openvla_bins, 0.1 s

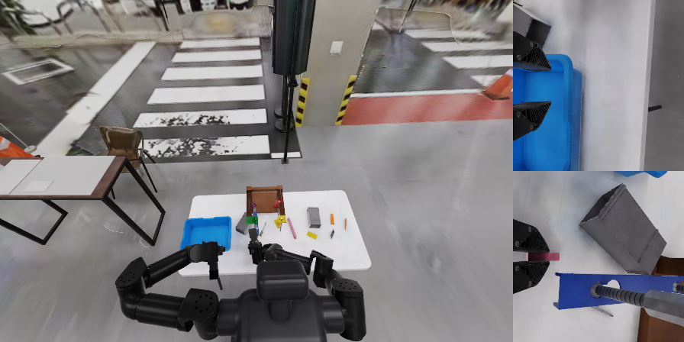R -16 464 1361, -7 6 100, 98 -16 8, 10. L -218 460 1219, -1 31 95, -100 9 -4, 36. Camera 1376, -3 -65 -76

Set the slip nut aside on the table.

138 129 121 128 124 122 0 128 128 128 128 128 128 90
